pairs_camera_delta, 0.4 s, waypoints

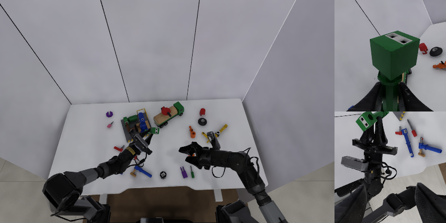R 74 172 764, -76 5 64, 47 74 49, 54. L -85 104 937, 57 -57 59, 64 76 12, 18. Camera 1071, -1 -56 -83

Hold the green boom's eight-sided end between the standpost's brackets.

R: position x=-53 y=-30 z=+9 rotation rx=-16.9 ry=-8.2 rz=+7.6 grip=-1 | L: position x=-17 y=+6 z=-40 rotation rx=+3.6 ry=+5.6 rz=-8.9 grip=-18
